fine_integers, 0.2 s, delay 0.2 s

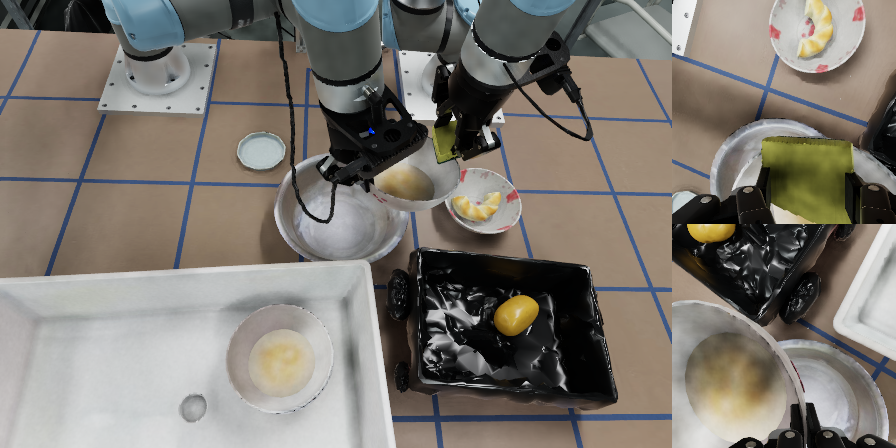R 499 98 281, 0 22 -98, 52 -84 -18, 6. L 438 220 310, -18 0 -98, 92 35 -17, 47. Camera 870 18 798, -50 6 -86, 1 100 6
49916,9782,28148,-28233,-7864,-904,603,43772,21976,31031,-17078,-24530,1563,4705

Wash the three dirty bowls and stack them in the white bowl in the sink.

49896,10718,30857,-28624,-11503,-5478,13,43784,23295,32489,-14816,-24547,5611,708
